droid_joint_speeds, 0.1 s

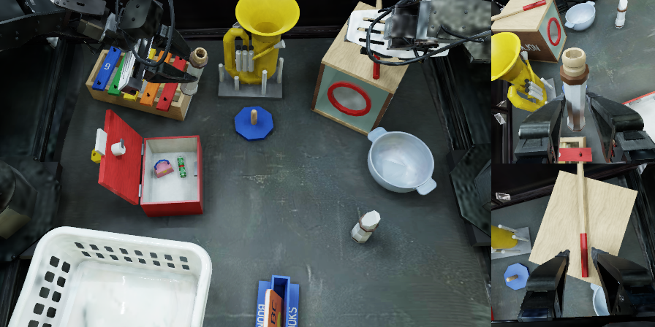R joints -19 -14 29 -37 69 96, 207 -216 204, 59 -5 -81, -19 -98 -7, 27. L joints 44 -12 39 -69 40 109, 169 101 202, -7 -84 -54, -95 21 -21, 24. Camera -296 21 770, 45 -1 -89, -2 -100 -1

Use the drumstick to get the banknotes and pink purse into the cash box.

[0.58, -0.11, -0.30, 0.10, 0.82, 0.14, 0.47, 0.00, 0.00, 0.00, 0.00, 0.00, 0.00, 1.00]
